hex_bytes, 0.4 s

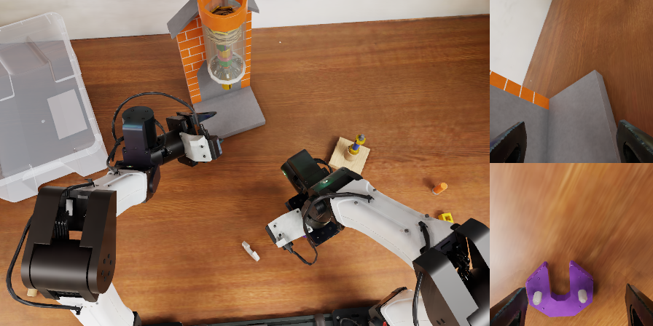R 136 869 203, -4 100 2, -52 -4 86, 65. L -64 791 394, 77 34 54, 21 67 -71, 60. Camera 893, 0 93 37, 100 0 0

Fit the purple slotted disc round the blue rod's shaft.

7FB7FB8017F380781456380080080080080080066B
